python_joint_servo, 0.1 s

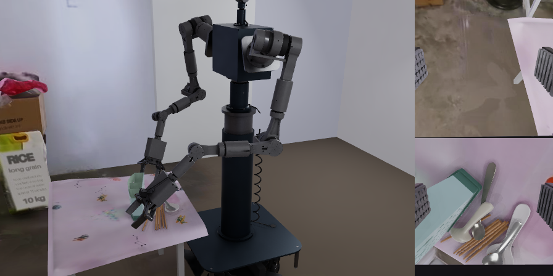R joints -99 101 81 -90 23 49 81, 408 -158 86, 36 36 -86, -85 -25 -46, 81. L joints 74 104 -95 -80 9 44 -19, 610 428 227, 75 -2 -66, 1 -100 3, 81. Torso joints 77. Base. Head 0 60. Camera 815 1651 967, -35 -87 -34, -93 37 0
right.servo_j([-1.736, 1.766, 1.413, -1.574, 0.396, 0.854, 1.412])
right.gripper.move(0.081)
left.servo_j([1.287, 1.822, -1.657, -1.394, 0.151, 0.769, -0.324])
left.gripper.move(0.081)
torso.move(0.077)
base.move(0.000, 0.000, 0.000)
head.move(0.000, 1.045)

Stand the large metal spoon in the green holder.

right.servo_j([-1.739, 1.774, 1.355, -1.566, 0.374, 0.859, 1.579])
